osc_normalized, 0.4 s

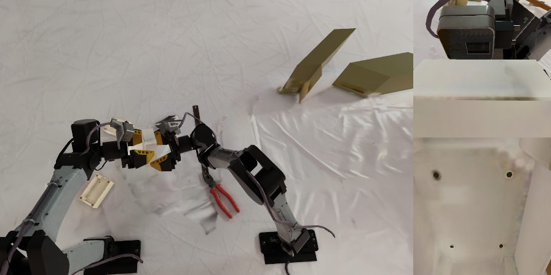R 301 145 176, -27 96 12, 89 29 -35, 93. L 313 147 212, 21 -94 -28, -89 -30 34, 67. Camera 42 -28 886, 39 -2 -92, -6 -100 0

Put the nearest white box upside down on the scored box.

[0.021, -0.103, -0.012, 0.001, 0.002, -0.007, -1.00, 0.000, 0.000, 0.000, 0.003, -0.003, -0.001, 0.01]
